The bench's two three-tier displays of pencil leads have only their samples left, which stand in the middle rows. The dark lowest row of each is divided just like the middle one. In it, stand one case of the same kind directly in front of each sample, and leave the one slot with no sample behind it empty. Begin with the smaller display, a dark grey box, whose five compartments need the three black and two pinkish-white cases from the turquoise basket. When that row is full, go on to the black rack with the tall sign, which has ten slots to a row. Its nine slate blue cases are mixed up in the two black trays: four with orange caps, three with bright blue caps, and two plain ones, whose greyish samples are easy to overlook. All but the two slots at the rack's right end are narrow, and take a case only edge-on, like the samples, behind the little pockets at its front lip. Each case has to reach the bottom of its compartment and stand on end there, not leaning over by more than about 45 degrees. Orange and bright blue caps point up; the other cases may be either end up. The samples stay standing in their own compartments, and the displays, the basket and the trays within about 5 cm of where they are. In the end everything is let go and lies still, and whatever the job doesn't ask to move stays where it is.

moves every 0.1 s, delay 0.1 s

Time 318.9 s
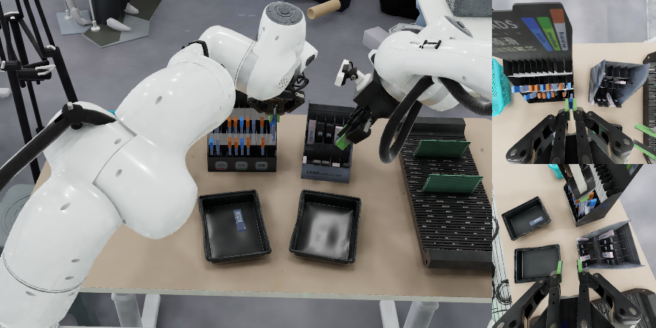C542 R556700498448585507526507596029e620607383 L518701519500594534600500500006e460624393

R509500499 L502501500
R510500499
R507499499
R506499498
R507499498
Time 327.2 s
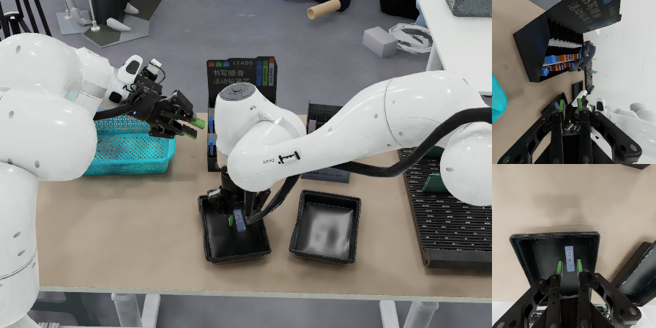C542 R499735468500600499598500518029e591627405 L476698503585553501553415493027e426610394

R500502501
R500502500
R501502500501500500471
R501501500501500500471
R501500500500500499474
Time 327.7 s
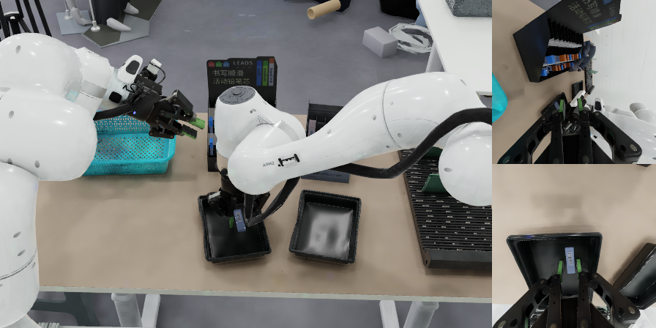C542 R498736469500600500598500518021e591627405 L476698503585553501553415493027e426610394

R501500500500500499483
R500500501500500500485
R500500501500500500485
R501491500500499500485
R500482500501498501490
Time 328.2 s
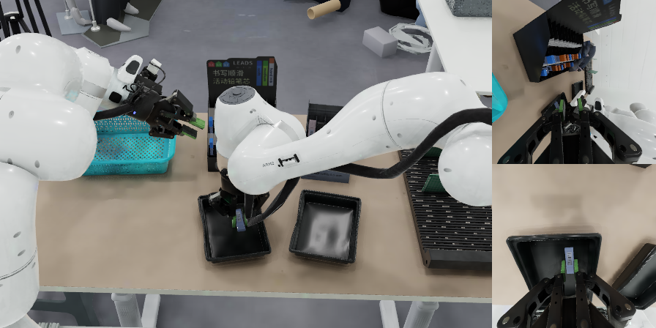C542 R499736469500600500598500518015e591627404 L476698503585553501553415493027e426610394

R499472502503491504490
R501472504504486506490
R501475508505484507490
R500477511505484507490
R497480516505484507490
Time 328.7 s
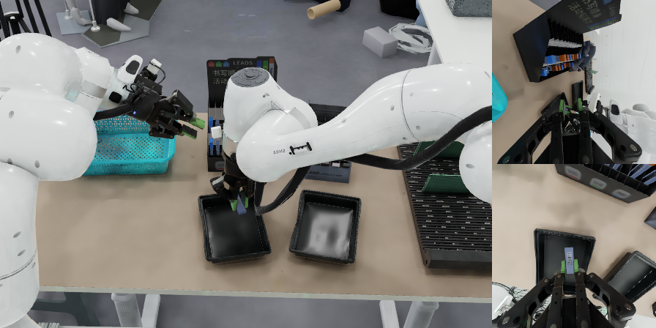C542 R498723472491599506592506538015e596621401 L476698503585553501553415493027e426610394

R498483521505484507490
R498487524505485507490
R497488524505485507490
R496489523505484507490
R496489522505484508490
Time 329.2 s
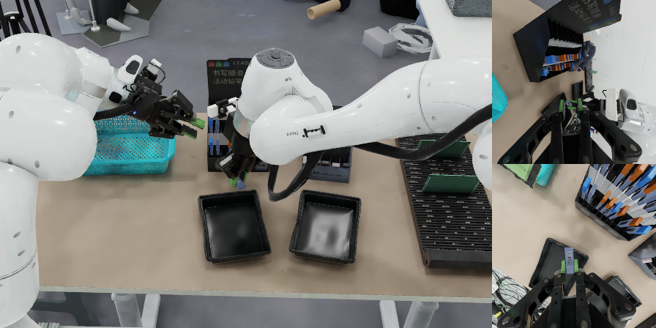C542 R497715483477597512577510564015e601621402 L476698503585553501553415493027e426610394

R496490519505484508490
R497490518505484507490
R497491516505484507490
R497491515504484507490
R498495508502490505490
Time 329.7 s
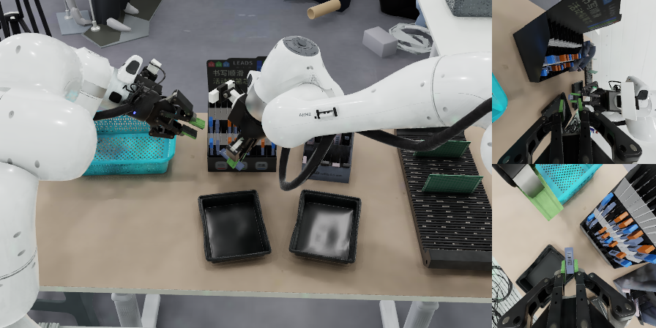C542 R495710493462592512553511584015e606623407 L476698503585553501553415493027e426610394

R498496507502492504490 L505500498
R497495506503491504490 L509500497
R498494508503491505490e505504505 L510500496
R500497506502494503490e503503503 L506500498
R498497503502494503490 L505500499
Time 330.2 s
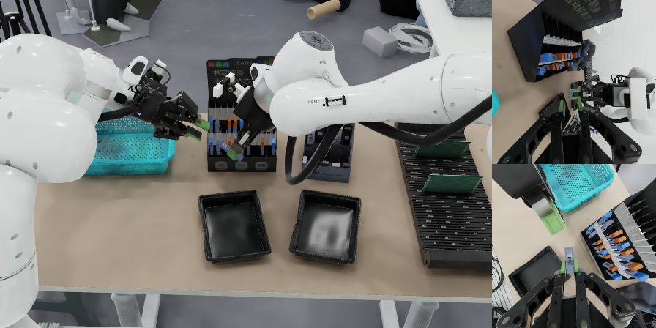C542 R495708497454588510539510592015e610626411 L479698502585553501553416493027e426610393

R498496504503492503490 L506500499
R499496507503491504490 L508501498
R499497506502492504490 L507500498
R498498501501496503490 L504500499
hold
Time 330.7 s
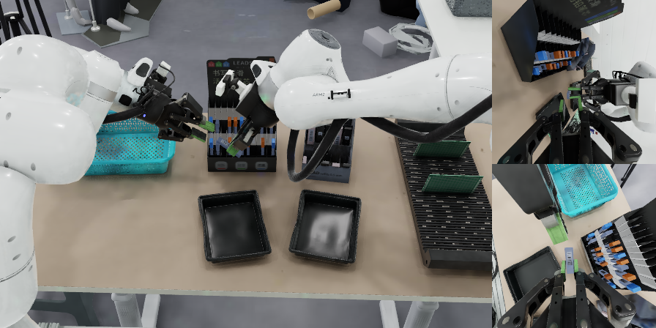C542 R494707499448585508527507596015e612628413 L482698501585553501553416493027e426609392

hold
hold
hold
hold
hold
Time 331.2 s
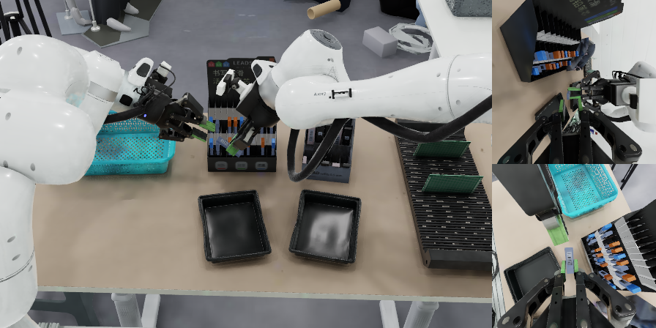C542 R494707499447585508526507596015e612628414 L482698501585553501553415493027e427609392

hold
L504505500
L508511500
L511513501
L511511501
L510506501
L509505501
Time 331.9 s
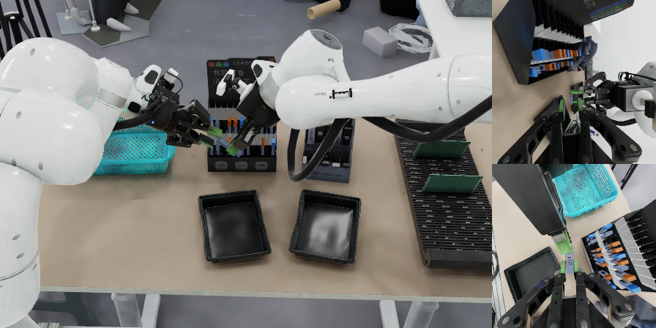C542 R494707499447585508526507596015e612628414 L486703501585553501553415493027e429610394

L506503501500500500473
L502501501500500500473
L500500501501500500477
L500500501501500500487
L501500500500500500494
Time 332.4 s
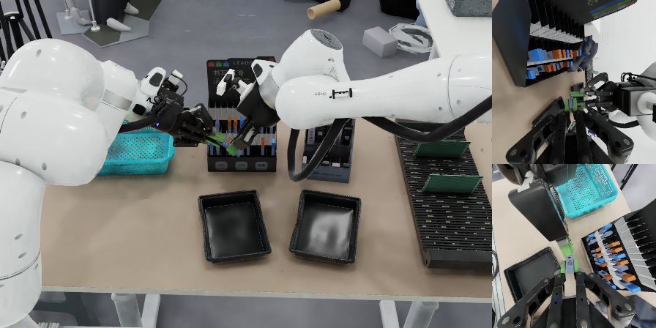C542 R494707499447585508526507596015e612628413 L488704501585553502553415493006e430611395

L501500500500500500494
R500500500500500499515 L501500500500500500494
R500499500500500499515
R501498500500500500515 L500500500
R502497501500500500508
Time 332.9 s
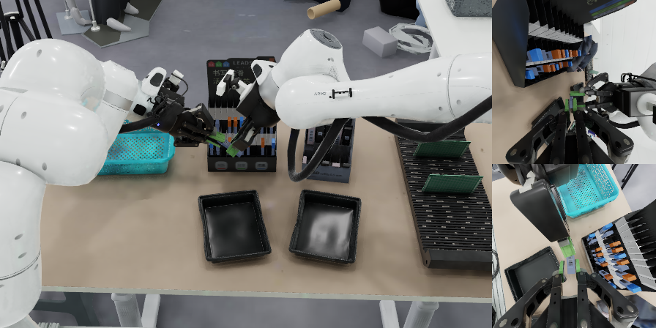C542 R494707499448585508526507596026e612627413 L488704501585553502553415492006e430611394

R509489500499500496500 L493501504502498507494
R514480498498500492500 L489502507504496515494
R526478497499500491500 L498498509504496517494
R532487497499500493500 L509497506503497515494
R531498497499500495500 L510501507503498512494
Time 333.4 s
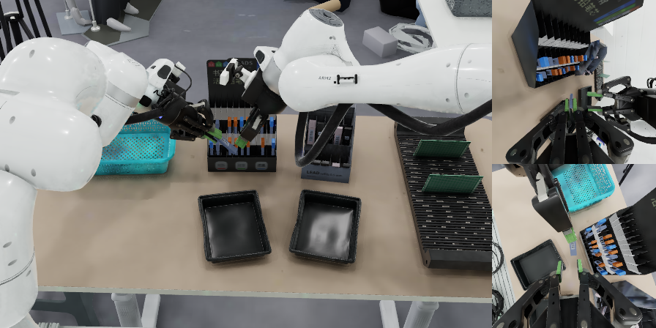C542 R502699498456589506526506596030e613623409 L487703504574567508567427491006e429609390

R530497496499500495500 L510499508503497512494
R531495494499500494500 L509498507503497512494
R531496495499500494500 L509497507503497512494
R532497496499500494500 L511497507503497513494
R532498495499500493500 L510498510504497515494
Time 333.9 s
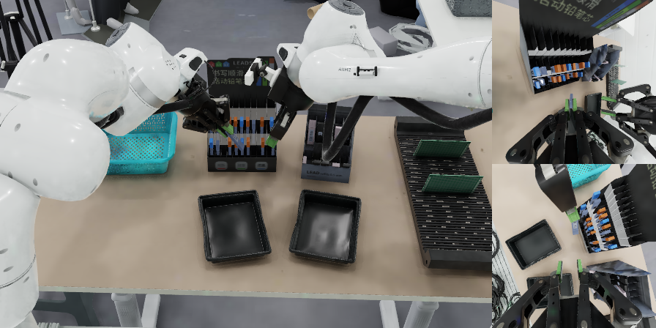C542 R518698497465594505527505596030e617617402 L492703508557580516582443491006e433609388

R525497496499500495500 L509498508503497511494
R523496497500500500540 L510499508503497512494
R525498497500499504540 L508499510504496516494
R534498496501500506540 L517494513505495519494
R529496495501500506540e502485471 L517496513505495519494
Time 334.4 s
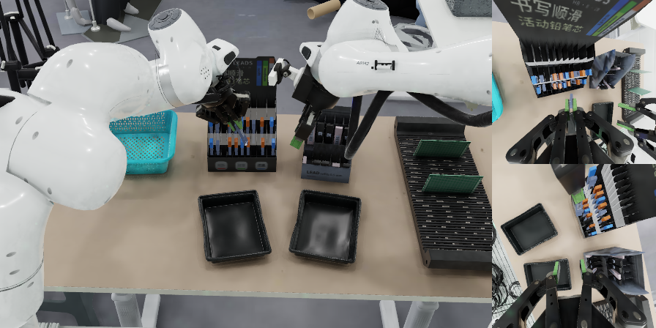C542 R532697495467594504527505596045e620613395 L499701513535591524594466493006e440611388

R523497495502500506532 L510498514504495519494
R521497496501500506524 L511496512504496519494
R521498497501500507516 L512499510504496516494e523514506
R518498498501499506508 L508502510504497512494e518513506
R511498498501500504500 L502502506502498506494
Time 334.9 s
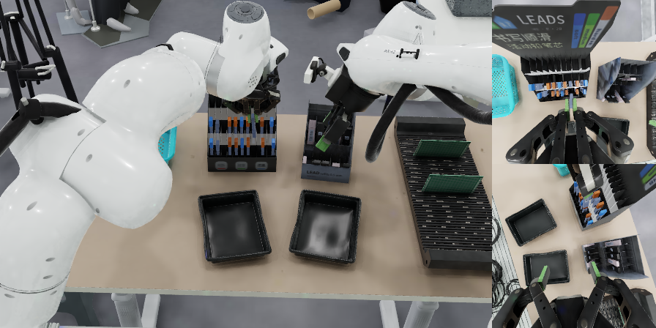C542 R545695494457590506527507596082e620608383 L506701518504594533600496499006e453618390

R507498497501500503500 L501504504
R507498498501500503500 L501506502
R510498499501500503500 L501508503
R506499499500500503500 L502505503
R505499499500500503500 L500502502
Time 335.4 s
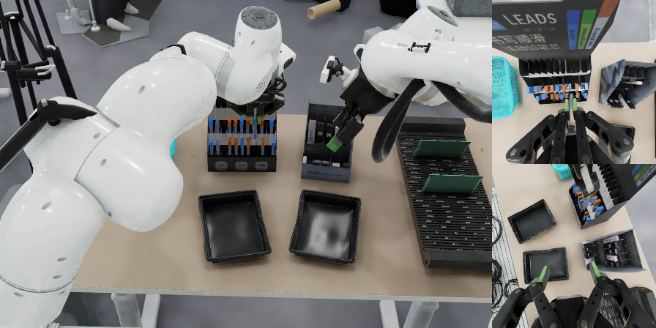C542 R549695493452587507527507596082e618606379 L507703520500594534600500500006e456620391

R506499499500499503500
R507498498501499503500
R506498499501500503500
R503499499
hold
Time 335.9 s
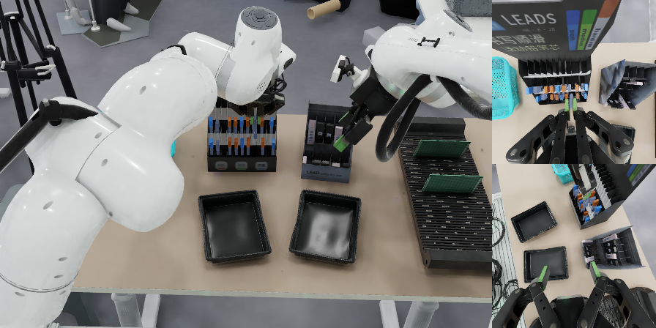C542 R552694493448585508526507596082e617605376 L507704520500594534600500500006e456620392

hold
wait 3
L499505500
L498509499
L499516500
L500518500
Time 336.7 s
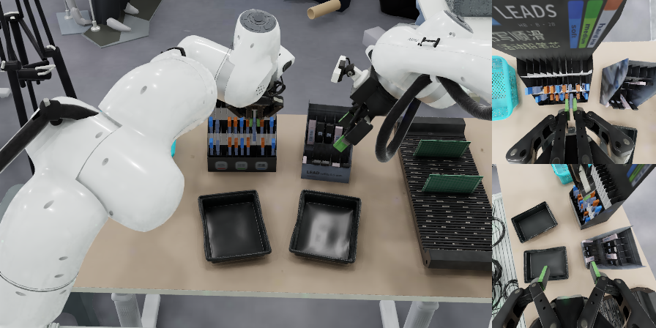C542 R552694492448585508526507596082e617605376 L507706520500594534600500500006e456621392

L500519500
L500518500
L500515500
L500512501
L499507500
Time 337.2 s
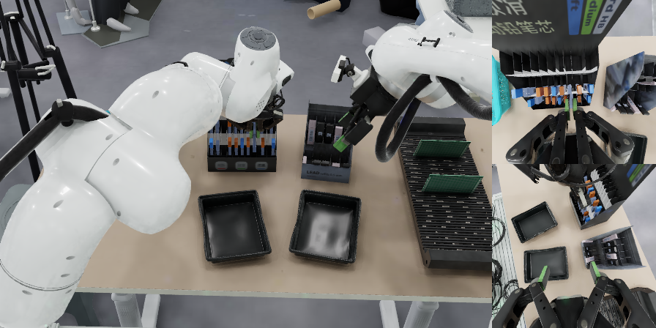C542 R552694492448585508526507596082e617605376 L507715520500594534600500500006e458623393

L499504500
L500502500500500500514
L500502500500500500511
L500501500500500500510
hold
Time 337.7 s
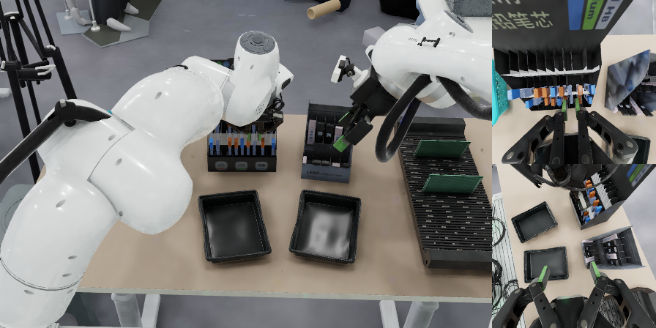C542 R552694492448585508526507596082e617605376 L507716520500594534600500500017e458623393

L500490497
L500479494
L499469491
L498467490
L498471491
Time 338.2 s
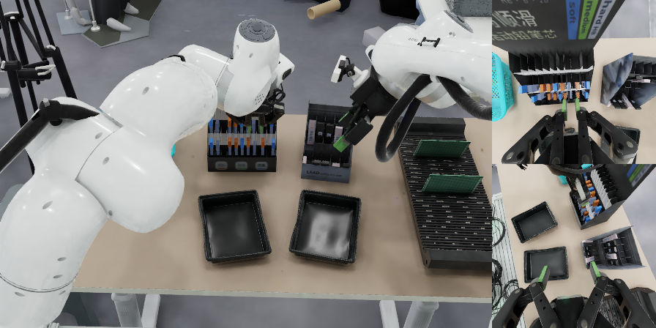C542 R552694492448585508526507596082e617605376 L507707518501594534600499500017e455620391

L498473491
L498477489500500501540
L498479487500500501540
L498484486500500501540
L497486486500499501540
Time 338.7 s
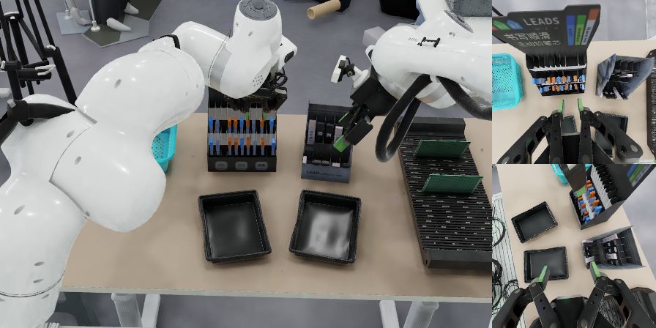C542 R552694492448585508526507596082e617605376 L507695513501594534600499499034e450615387

L498488486500499501540
L498488486500500501535
L498489488500500500526
L497491490500499500517
L498495494500499501508
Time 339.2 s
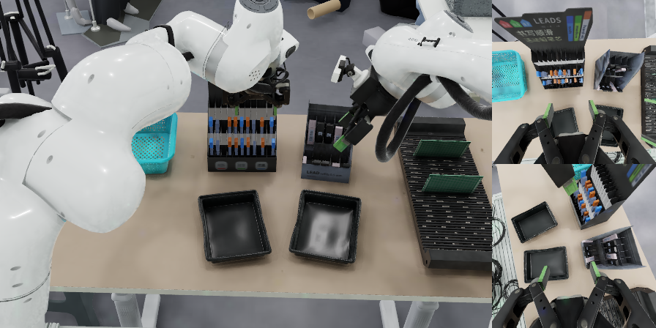C542 R552694492448585508526507596082e617605376 L507688507501594534600499499079e446611383

L498499497
hold
hold
hold
hold
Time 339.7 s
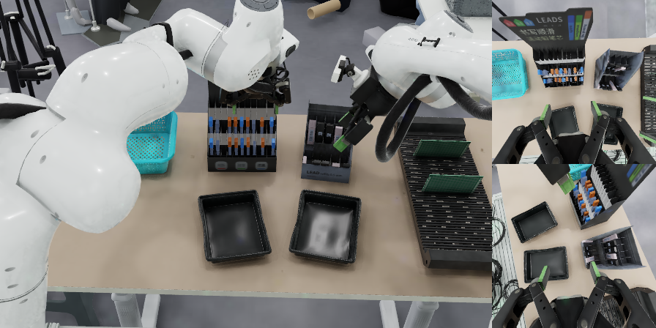C542 R552694492448585508526507596082e617605376 L507687506500594534600500500082e444611382

hold
hold
hold
hold
hold
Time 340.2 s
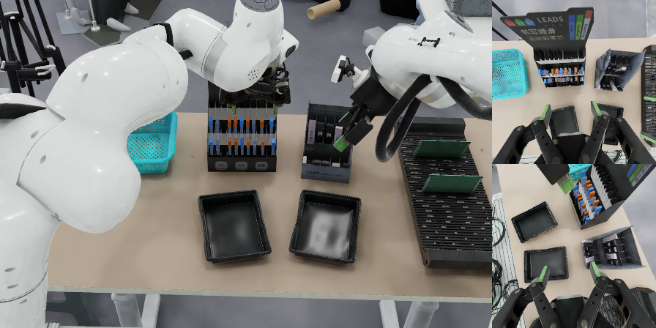C542 R552694492448585508526507596082e617605376 L506688506500594534600500500082e445611382

hold
hold
hold
hold
hold
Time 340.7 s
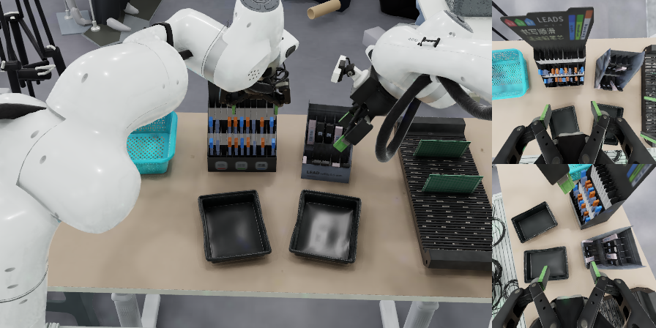C542 R552694492448585508526507596082e617605376 L506688506500594534600500500082e445611382

done
